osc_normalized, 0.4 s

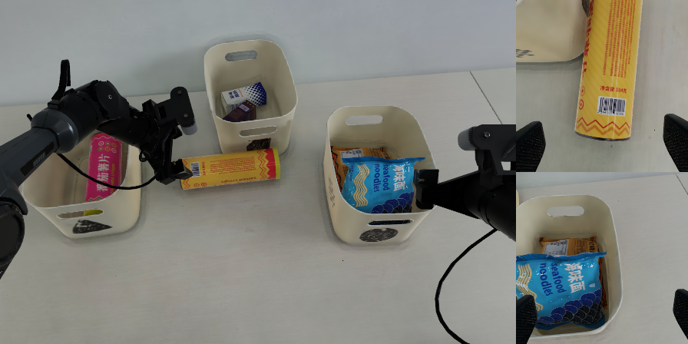R 250 -332 248, 76 -11 -64, -13 -99 1, 104. L 443 88 127, 22 -40 -89, -97 -17 -17, 85. Camera -37 -4 728, 57 -7 -82, -12 -99 0

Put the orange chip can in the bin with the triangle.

[0.000, 0.000, 0.000, 0.000, 0.000, 0.000, -0.99, -0.001, -0.062, -0.082, 0.031, -0.014, -0.076, -0.62]
